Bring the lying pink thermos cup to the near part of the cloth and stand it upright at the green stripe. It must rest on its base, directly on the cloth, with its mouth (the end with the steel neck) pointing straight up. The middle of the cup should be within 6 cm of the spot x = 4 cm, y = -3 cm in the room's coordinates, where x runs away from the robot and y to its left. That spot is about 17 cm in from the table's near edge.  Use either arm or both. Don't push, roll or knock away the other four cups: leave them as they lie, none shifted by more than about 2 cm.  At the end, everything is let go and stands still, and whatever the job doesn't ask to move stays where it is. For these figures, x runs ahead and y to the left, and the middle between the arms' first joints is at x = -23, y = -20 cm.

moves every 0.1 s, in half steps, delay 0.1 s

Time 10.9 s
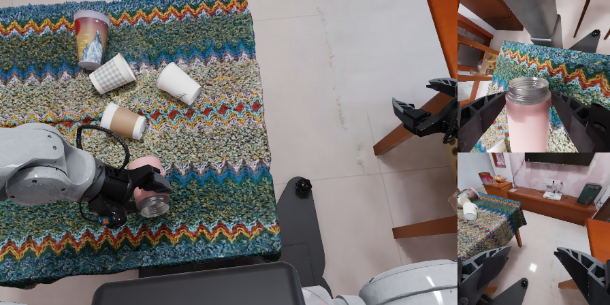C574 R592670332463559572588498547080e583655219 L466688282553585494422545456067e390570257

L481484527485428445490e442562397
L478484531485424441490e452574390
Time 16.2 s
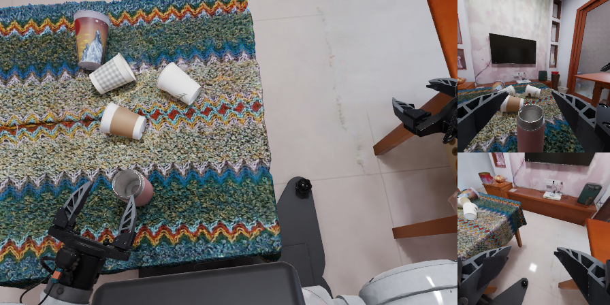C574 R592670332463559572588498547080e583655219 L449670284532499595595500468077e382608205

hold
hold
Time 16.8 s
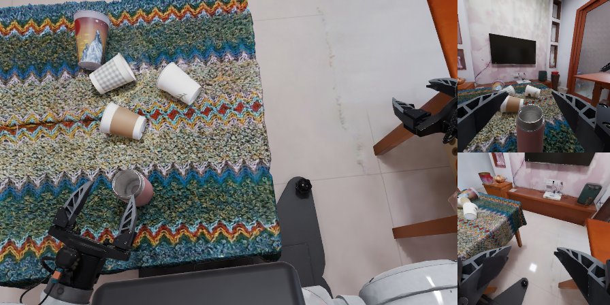C574 R592670332463559572588498547080e583655219 L449670284533499595595500467077e382608205

hold
hold
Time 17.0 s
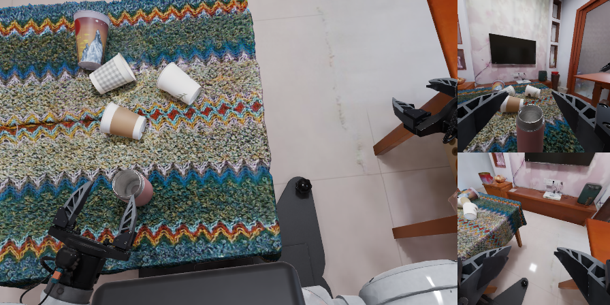C574 R592670332463559572588498547080e583655219 L449670284533499595595500467077e382608205

done
